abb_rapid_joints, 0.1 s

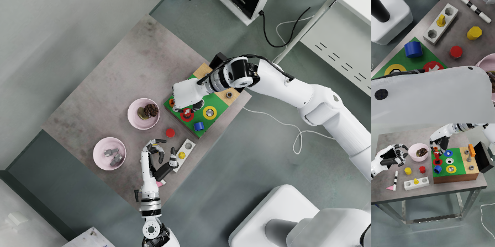R joints -88 -10 52 -46 20 -26 57, 571 16 124, -37 33 -87, 67 74 0, 23, tips -39 128 189, -45 170 207, -50 121 152, -70 125 143, -91 131 136. L joints -34 28 -7 -92 34 23 -29, 523 138 192, 7 -96 27, 99 4 -12, 23, tips 22 99 201, 22 158 213, 33 118 159, 55 122 155, 77 127 151. Camera 441 145 1001, 12 -11 -99, -69 -73 0
T_ROB_R: MoveAbsJ [-88.5,-9.7,52.0,-45.9,20.0,-26.2,56.8], vmax, fine, tool0;
T_ROB_R: g_MoveTo 23.4;
T_ROB_R: Set_thumb [-38.8,127.7,188.6];
T_ROB_R: Set_index [-45.0,170.1,207.4];
T_ROB_R: Set_middle [-50.0,121.4,152.0];
T_ROB_R: Set_ring [-70.2,124.8,143.0];
T_ROB_R: Set_little [-91.1,130.6,136.0];
T_ROB_L: MoveAbsJ [-34.4,27.6,-7.0,-92.1,34.3,23.4,-29.1], vmax, fine, tool0;
T_ROB_L: g_MoveTo 23.1;
T_ROB_L: Set_thumb [21.6,98.9,201.5];
T_ROB_L: Set_index [22.3,158.3,213.2];
T_ROB_L: Set_middle [33.0,118.1,159.2];
T_ROB_L: Set_ring [54.9,121.9,154.7];
T_ROB_L: Set_little [76.6,126.6,150.8];

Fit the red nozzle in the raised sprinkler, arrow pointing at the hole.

T_ROB_R: MoveAbsJ [-88.3,-9.5,52.0,-45.2,20.1,-26.4,56.6], vmax, fine, tool0;
T_ROB_R: g_MoveTo 0.0;
T_ROB_L: g_MoveTo 29.6;
T_ROB_L: Set_thumb [21.7,99.5,201.4];
T_ROB_L: Set_index [22.3,157.7,213.1];
